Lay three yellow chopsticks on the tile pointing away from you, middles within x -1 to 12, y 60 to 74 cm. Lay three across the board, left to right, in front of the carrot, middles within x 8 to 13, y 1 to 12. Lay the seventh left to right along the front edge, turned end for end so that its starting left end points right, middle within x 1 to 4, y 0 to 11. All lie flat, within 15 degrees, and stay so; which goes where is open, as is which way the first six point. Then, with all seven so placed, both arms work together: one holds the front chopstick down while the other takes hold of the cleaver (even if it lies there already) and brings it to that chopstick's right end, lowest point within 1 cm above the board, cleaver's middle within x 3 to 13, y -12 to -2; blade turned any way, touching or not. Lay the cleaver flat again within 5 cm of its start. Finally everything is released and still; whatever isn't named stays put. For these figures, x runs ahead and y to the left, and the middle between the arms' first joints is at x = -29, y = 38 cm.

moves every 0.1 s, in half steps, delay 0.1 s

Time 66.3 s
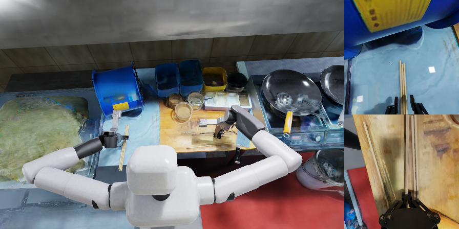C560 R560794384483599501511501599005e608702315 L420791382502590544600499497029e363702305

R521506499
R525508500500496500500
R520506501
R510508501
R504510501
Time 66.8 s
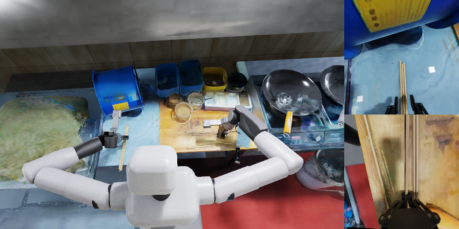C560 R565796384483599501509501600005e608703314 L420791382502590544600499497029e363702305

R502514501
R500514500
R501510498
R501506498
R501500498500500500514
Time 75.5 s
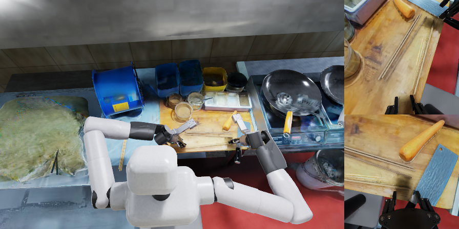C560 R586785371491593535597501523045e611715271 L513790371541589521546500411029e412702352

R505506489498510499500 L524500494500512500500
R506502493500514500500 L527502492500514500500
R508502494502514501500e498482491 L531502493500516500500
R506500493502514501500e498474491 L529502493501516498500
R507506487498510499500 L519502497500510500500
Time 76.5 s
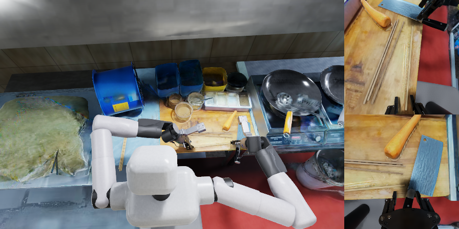C560 R590785369498592538600501501045e610711267 L524791368546588512526499403029e420702354

R507504489499510498500 L513502499500512500500
R504504491500512500500 L511502499500514500500
R506502493500512500500 L511502499502512501500
R504504491500510500500 L510500501502510501500e506510502
R504502493500510500500 L509500498500510500500e504512501
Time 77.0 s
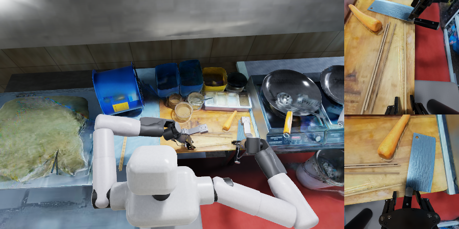C560 R592785367503592539600501490045e610708266 L526791367547588507515500401029e422702355

R504502493500510500500e499486498 L509502496498508499500
R503502495500510500500e500486500 L509502498
R505504489498510499500 L509502498
R506504491500512500500 L509502498
R506502493502512499500 L507502498
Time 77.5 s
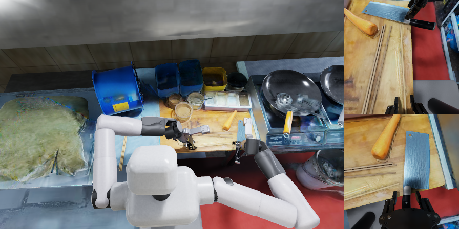C560 R594785366506592539598501481045e609707265 L529791367547588505511499401029e424703355

R504502491501512498500 L509502496e502518501
R502502492498508499500 L507500498e500520500
R499502496 L509500496
L508500500
L509502498
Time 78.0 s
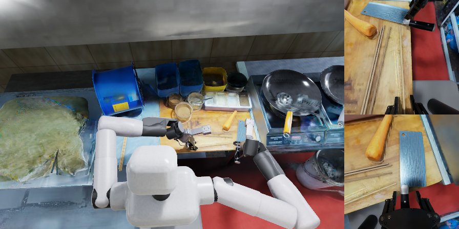C560 R595785365510592539596501474045e609707264 L530792366547588504511499401029e424706355

L505502497
hold
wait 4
R500512500 L502508501
R499522498500498500500 L502516501
R497520495 L499514502
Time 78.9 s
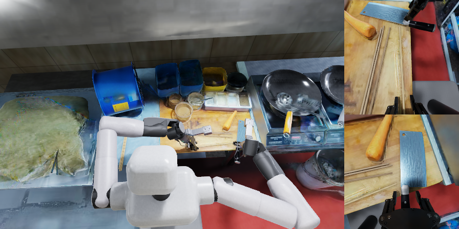C560 R594787365510591539597501474045e609706265 L531793366547588504511499401029e425707355

R501520496 L498514499500498500496
R501520498500498500500 L499516502e498522499
R502522494 L500518500e498526499
R502520494 L500512500500498500494
R501518496 L500506500500498500495
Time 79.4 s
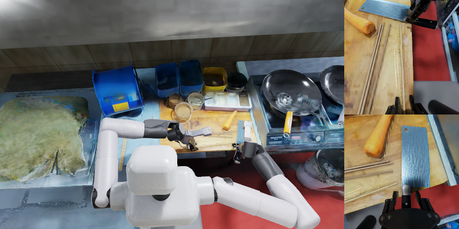C560 R594791365509591539597501476045e609706265 L531796366547588505512500401025e425710355

R501516498
R501516498500498500500 L500504500
R501510496
R503510497
R502510499 Le494516498
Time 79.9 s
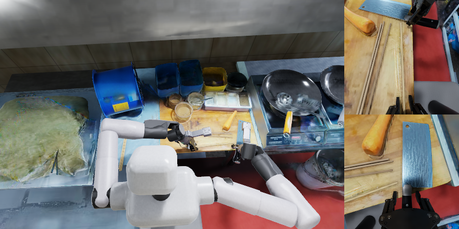C560 R594794364509591540597501477045e610706266 L531797366547588505512499401022e425712355

R502512499e502488509 Le494518498
R502508499e502488509 L498502499498500499479
R503508497 L498502501500500500479
R502504499500500500460 L498502501500500500489
R502502501500500500460 L499504502
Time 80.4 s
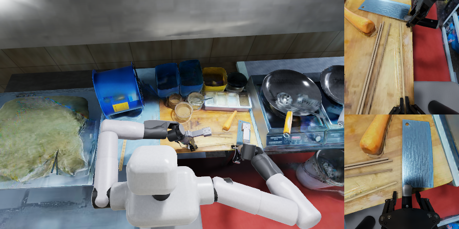C560 R594796364509591540597501477040e610704267 L531797366547588505512499401004e425713355

R504502499500502500467
R502502499500502500477
R502498499498500499477
R502494501498500499477
R501494502
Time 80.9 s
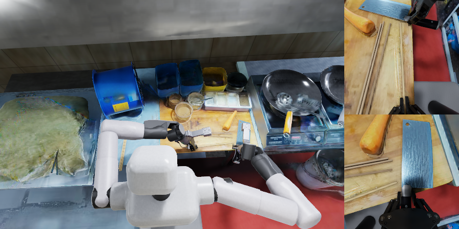C560 R594796364509592539597501476024e610704268 L531797366547588505512499401004e425714355

R502494507 Le496514499
R504496509 Le496514499
R503496513
R503496513
R503494513
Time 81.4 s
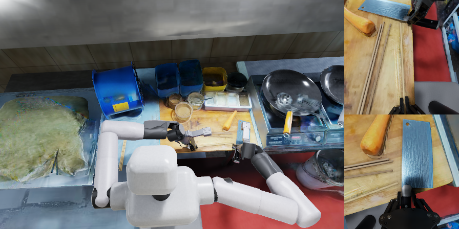C560 R593795365508592538597501476024e610705269 L532797367547588505512500401004e424715355

R503494511
R504496509
R503496505
R503496505
R503496505
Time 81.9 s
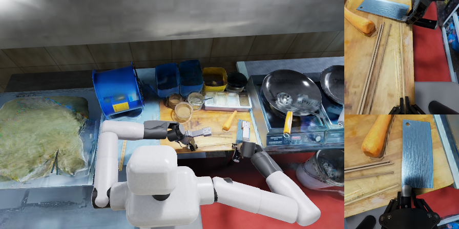C560 R593795366508592538597501476024e611705270 L532797367547588505512500401004e424715355

R503496505
R503496505
R503496505
R503498503
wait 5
R501500498
R500500494
R498502491
R497502489
R497502489
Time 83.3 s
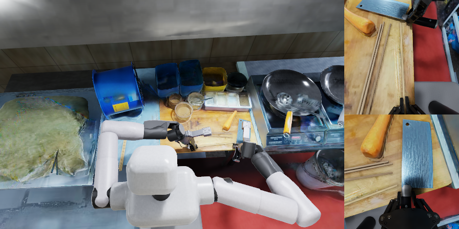C560 R594795366509591539597501476024e610705269 L532797367547588505512500401004e424715355

R497504489
R496506491
R495508495
R497508497
R497508497
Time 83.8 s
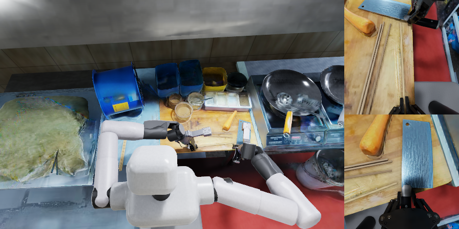C560 R594795364509591539597501476024e610705268 L532797367547588505512500401004e424715355

R497506497
R499504498
R499502498
R499502498
R499502498
R499502498
R499502498
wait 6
R499500498500500500517 L496500499500500500514
R499500498500500500517 L496496499500500500513
R501488498500500500515 L498486499499500502515
